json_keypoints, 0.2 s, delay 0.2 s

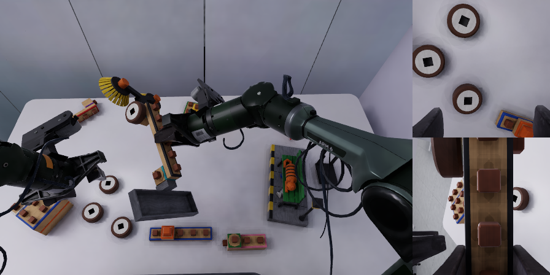R 315 49 231, 4 84 -54, 28 -53 -80, 31. L 229 216 197, 26 -15 -95, 42 -87 25, 66. Camera 2 -33 704, 55 -1 -83, -2 -100 0
{"right": {"points": [310.0, -51.4, 296.0, 307.6, 62.8, 251.1, 322.0, 35.6, 210.3]}, "left": {"points": [197.4, 233.9, 311.1, 246.3, 178.8, 207.1, 210.7, 253.6, 185.9]}}

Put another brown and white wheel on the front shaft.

{"right": {"points": [314.6, -54.4, 304.4, 320.7, 52.9, 250.1, 326.3, 42.2, 233.5]}, "left": {"points": [252.6, 239.3, 265.5, 279.0, 188.8, 151.6, 251.2, 269.4, 141.7]}}
